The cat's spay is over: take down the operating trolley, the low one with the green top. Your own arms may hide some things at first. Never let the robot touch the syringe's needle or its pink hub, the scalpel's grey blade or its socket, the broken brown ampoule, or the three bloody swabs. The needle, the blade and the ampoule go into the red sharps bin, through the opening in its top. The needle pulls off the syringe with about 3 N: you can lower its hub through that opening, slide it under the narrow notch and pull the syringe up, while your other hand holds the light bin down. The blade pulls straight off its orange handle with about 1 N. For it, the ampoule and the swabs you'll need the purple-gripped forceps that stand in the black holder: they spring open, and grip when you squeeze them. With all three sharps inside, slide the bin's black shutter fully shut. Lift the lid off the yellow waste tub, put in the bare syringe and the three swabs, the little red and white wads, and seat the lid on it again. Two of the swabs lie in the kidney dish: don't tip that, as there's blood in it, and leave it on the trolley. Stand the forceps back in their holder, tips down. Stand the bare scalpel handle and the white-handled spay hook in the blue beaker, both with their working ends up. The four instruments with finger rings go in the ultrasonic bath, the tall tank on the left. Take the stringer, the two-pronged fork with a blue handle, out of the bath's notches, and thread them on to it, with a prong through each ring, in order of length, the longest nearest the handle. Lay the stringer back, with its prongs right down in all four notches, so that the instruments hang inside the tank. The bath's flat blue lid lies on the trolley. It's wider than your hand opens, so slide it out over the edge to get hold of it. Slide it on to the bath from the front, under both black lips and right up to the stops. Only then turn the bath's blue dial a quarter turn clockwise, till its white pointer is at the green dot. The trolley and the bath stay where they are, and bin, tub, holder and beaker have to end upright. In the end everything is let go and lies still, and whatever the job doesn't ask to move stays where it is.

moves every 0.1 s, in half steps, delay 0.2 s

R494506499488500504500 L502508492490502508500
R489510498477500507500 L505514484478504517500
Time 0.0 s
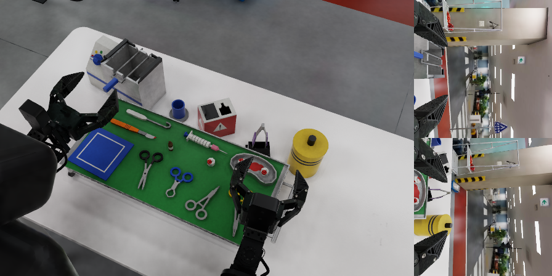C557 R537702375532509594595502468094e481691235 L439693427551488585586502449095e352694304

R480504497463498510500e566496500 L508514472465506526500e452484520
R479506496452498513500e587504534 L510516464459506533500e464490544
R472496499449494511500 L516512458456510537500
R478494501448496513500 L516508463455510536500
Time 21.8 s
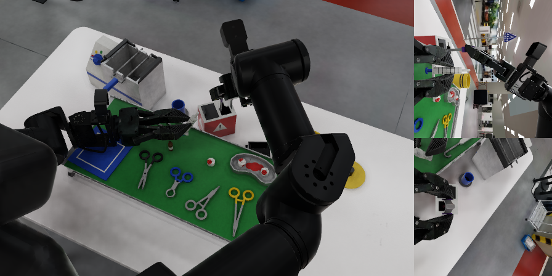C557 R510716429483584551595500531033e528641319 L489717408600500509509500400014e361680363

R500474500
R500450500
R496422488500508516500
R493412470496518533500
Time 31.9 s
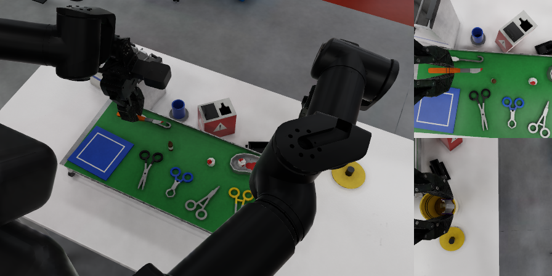C557 R566720405514595527590499457032e524630325 L455721415517599503466508406013e374635389

L553480495490482440490
L551480496490482440490
L549482497492480441490
L546484498492480441490
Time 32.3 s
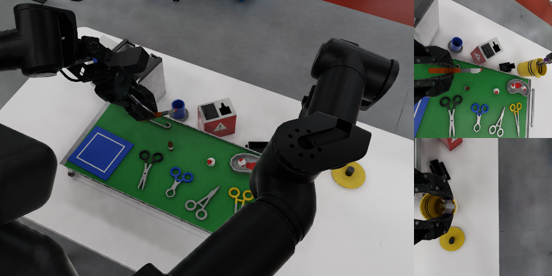C557 R566720405514595527590499457032e524630325 L467717414557582501483513402013e356648383

L545486495492482441490
L542488500491482443490e478576444
L542490500489482442490e498582442
L539492501490482447490
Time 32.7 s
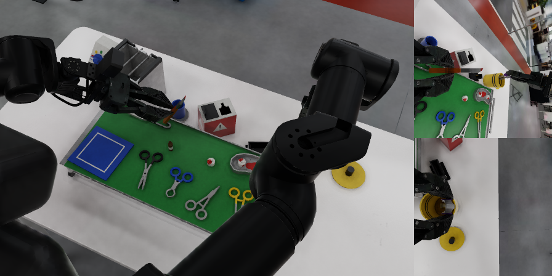C557 R566720405514595527590499457032e524630325 L478712413586551507501511401013e347660374

L533498499491484457490
L523496500495488469490
L515498502496492479490
L506498506499496490490
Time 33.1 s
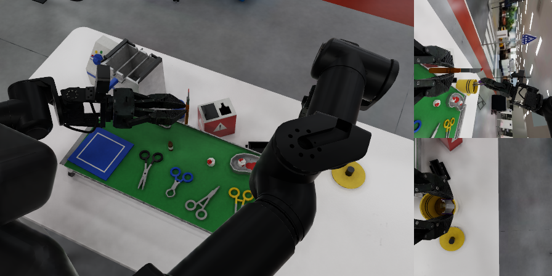C557 R566720405514595527590499457032e524630325 L486710412597519515514502401013e349674364

L503498507
L501494506
L502492504
L502492504
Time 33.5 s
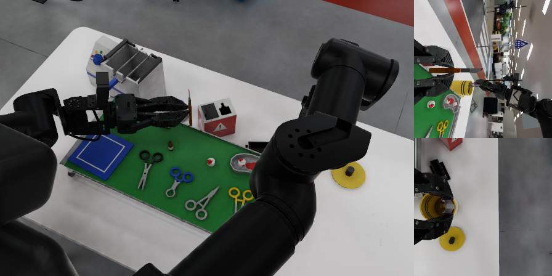C557 R566720405514595527590499457032e524630325 L487710412598513517517500401013e351677362

L500494504
L501494503
hold
hold
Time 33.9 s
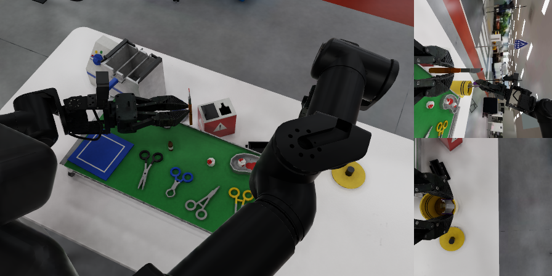C557 R566720405514595527590499457032e524630325 L488710413598512517517500401013e351677362

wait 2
R500476500
R500454500
R499428502
R494418501502498501500
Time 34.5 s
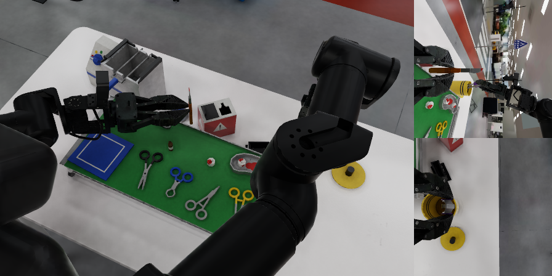C557 R566717405513595527590499457032e525629325 L488709413598512517517500401013e351677362

R460422508507488500500
R427434512510482499500
R400448509512474500500
R393450510512472500500
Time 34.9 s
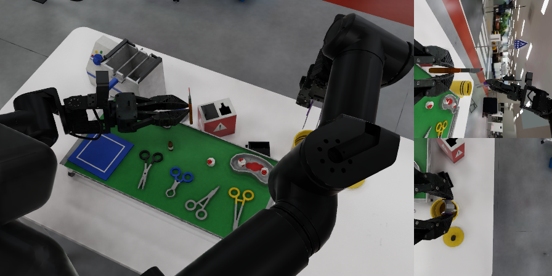C557 R560702407513595530592500462032e531625320 L488709413598512517517500401013e351677362

R388450511512472500500
R390450510513472498500
R388450511513472498500
R390448510511472497500
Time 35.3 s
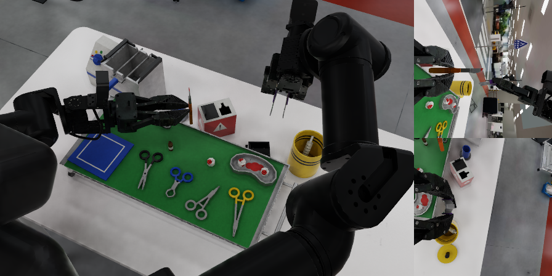C557 R538691409506592539598502480032e537630313 L488709413598512517517500401013e351677362

R389448512511472497500e501484503
R386444514513472498500e498478508
R389446512514472497500
R389448512514472497500
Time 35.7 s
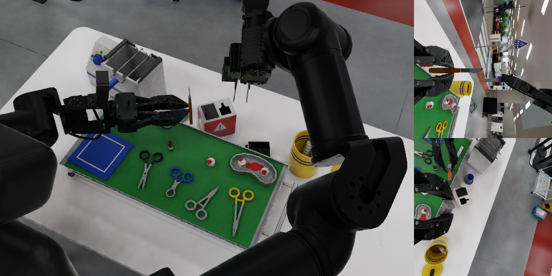C557 R515681412498588547600503499032e537629313 L488709413598512517517500401013e351677362

R399466511508480498500
R414482510506486499500
R442504507504492498500
R461512502
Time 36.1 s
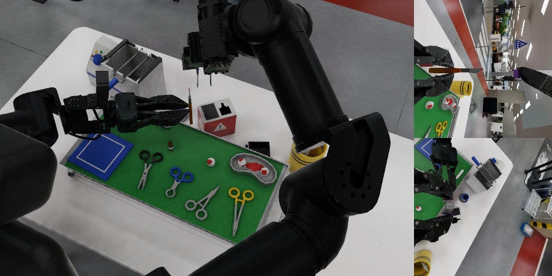C557 R494673414491585553599501515032e535627316 L488709413598512517517500401013e351677362

R484512500e499498502
R494506499e501494498
hold
R504500498
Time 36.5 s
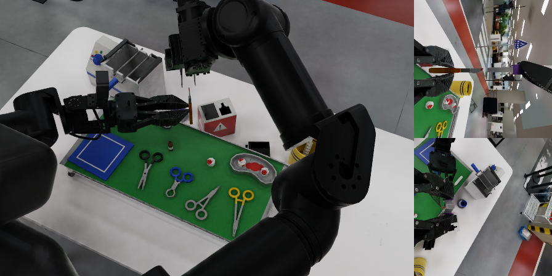C557 R487674415490584553598500517032e533628318 L488709413598512517517500401013e351677362

hold
hold
hold
hold
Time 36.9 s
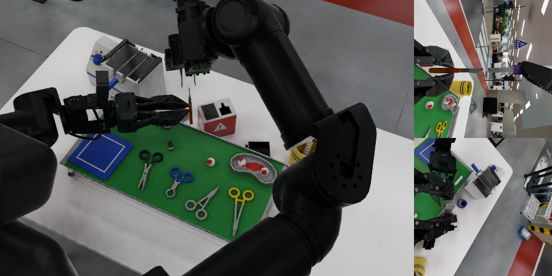C557 R487674415490584553598500518032e533628318 L488709413598512517517500401013e351677362

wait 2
R498512499
R496522500504502498500
R497534498
R498538496
R499532497
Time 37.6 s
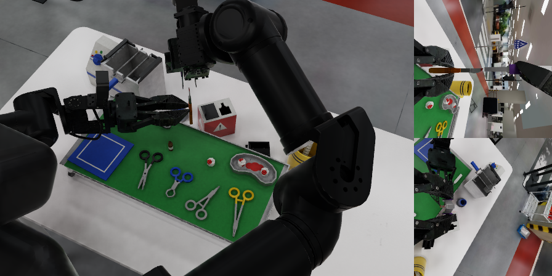C557 R487677415492583555599498516032e533630317 L488709413598512517517500401013e351677362

R498526499
R497514501499500502467
R498506499497500501467
R498502499500500500474
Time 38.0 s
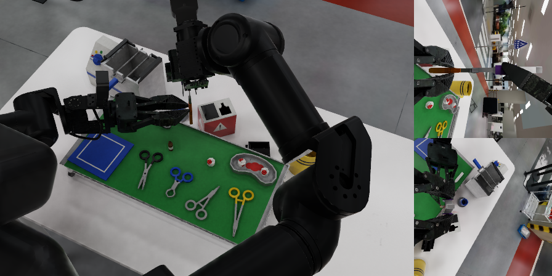C557 R487682415492583555599498516029e534633316 L488709413598512517517500401013e351677362

R497500501500498500479
R497500501500498500479
R498500499500500500479
hold
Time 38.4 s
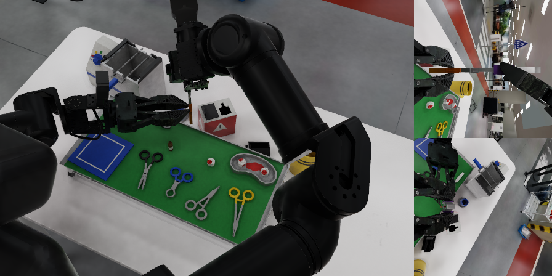C557 R487683415492583555599498517021e533633316 L488709413598512517517500401013e351677362

hold
L500510500
L500520500
L500530500
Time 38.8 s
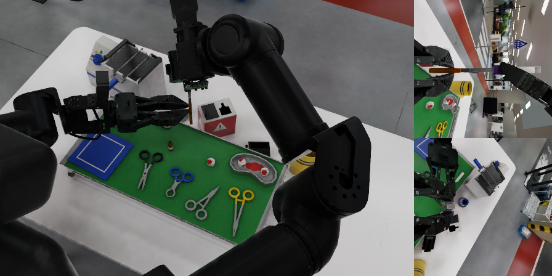C557 R487683414492583555599498516021e533633316 L488709413598512517517500401013e352677362

L498538499
L499538497
L498534496
L498524496
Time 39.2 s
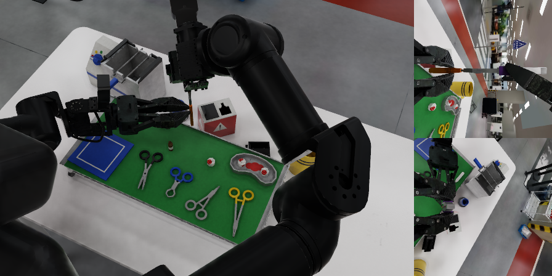C557 R487683414493583555599498516021e533633316 L488713413598511517517501402013e353679361

L500512496
L500504496
L500504496
L500504496
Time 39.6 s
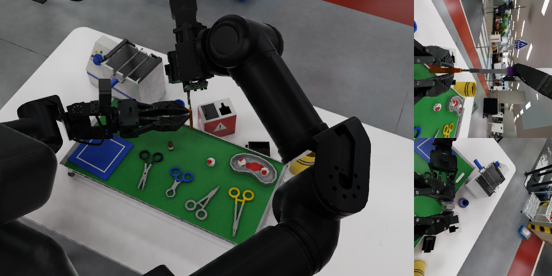C557 R487683414492583555599498517021e533633316 L488716413598512517517500402013e355680360

L500504496
L499504497
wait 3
R505490503
R509480505
R526508518499494502490
R544544532499488502490
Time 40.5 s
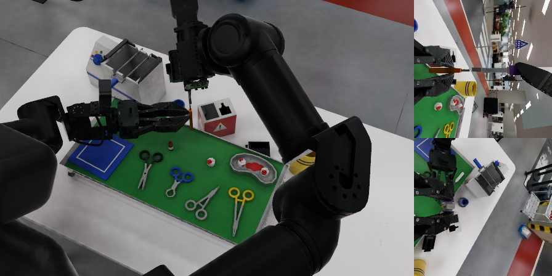C557 R488682415492583555599498516021e533633317 L488717413598512517517500401013e355680360

R566576538497488501490
R568586542497488501490
R563582534497490501490 L500488504499496502490
R553570528497492501490 L499476509498494503490
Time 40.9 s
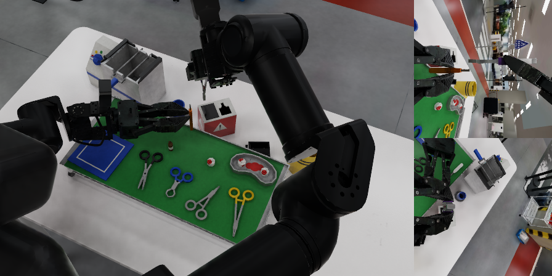C557 R498690423487583555597499525021e533633317 L488717413598512517517500401013e354679360

R537548520497494501490 L494480529495480509490
R525532513498496499490 L489492552493468512490
R510514506 L487502560491460515490
R503506499 L484508568490454520490
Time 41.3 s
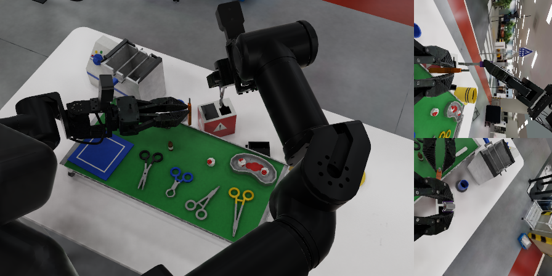C557 R507702428483583553595500530021e532634318 L487715417595518527528498404013e352678361

L487504567490454520490
L490500566488454519490
L489500559491460515490
L495496551493466512490
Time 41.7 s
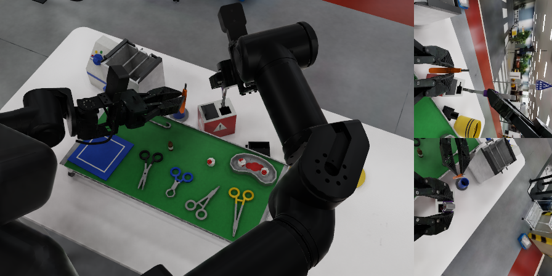C557 R509704428483583553595500530021e532634318 L482719431576534555559497419013e355678362

L493500538495476509490
L498498527497484505490
L494500517500492504490
L499496506
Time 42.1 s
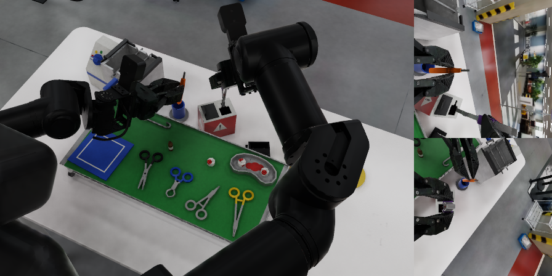C557 R508704428483583553595500530021e532634318 L481720440560543567575499434013e363679364

L498498503
Le503506495
hold
hold
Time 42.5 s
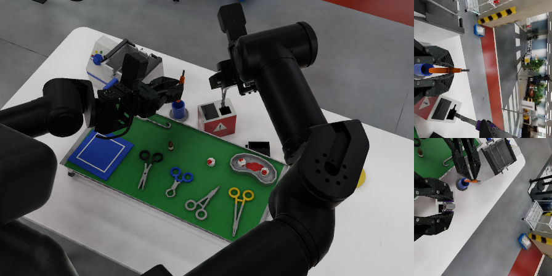C557 R508704428483583553595500531021e532634318 L481720441558544569576500435013e365679364

hold
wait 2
R500518500497500501490 L499512502
R500534500496500500490 L500528500
R502546501 L498542499
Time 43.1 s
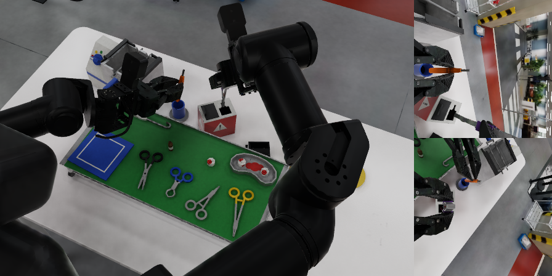C557 R508704428483583552595500531021e531634319 L481720442558544569576500435013e365680363

R501550498 L500548496
R500546496 L499548497
R500542496 L498548496
R499524497 L496542495
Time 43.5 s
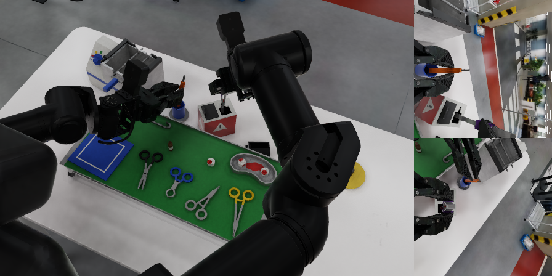C557 R508711429483584552595500531021e530636320 L481727442558543569576500435013e366682361

R502512497 L498536496
R503504499498500499514 L499520497498500499514
R503504499498500499510 L499510497498500499514
R500502500500500500508 L501502498498500499512
